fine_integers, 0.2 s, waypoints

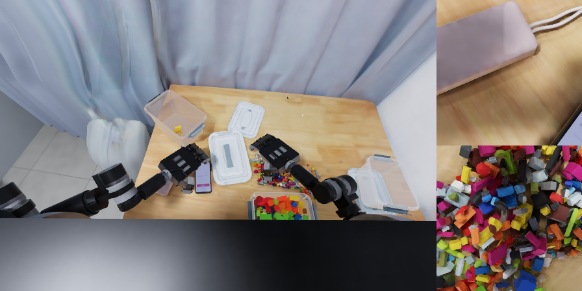R 472 -233 78, -2 69 -72, 82 -40 -41, 117, tips -36 84 168, 67 209 226, 64 237 201, 60 255 169. L 414 142 99, -20 -66 -73, -89 -18 41, 114, tips -31 -93 162, 46 -214 209, 41 -240 184, 39 -258 152. Base. Camera 114 1 914, 50 1 -86, 1 -100 0
47183,-23291,7833,-21381,-11342,-4296,11700,-3585,8438,16811,6730,20876,22555,6425,23684,20111,6042,25523,16854,41388,14197,9909,19678,-13815,2974,11380,-3114,-9315,16234,4648,-21419,20947,4070,-24026,18424,3882,-25754,15169,0,0,0

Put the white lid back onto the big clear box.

47200,-23281,7529,-21391,-11344,-4287,11700,-3580,8442,16809,6696,20869,22550,6398,23678,20108,6003,25514,16849,41976,14211,8297,19681,-13841,2976,11346,-3121,-9338,16178,4591,-21396,20934,4015,-24001,18412,3822,-25727,15158,-1,0,-7
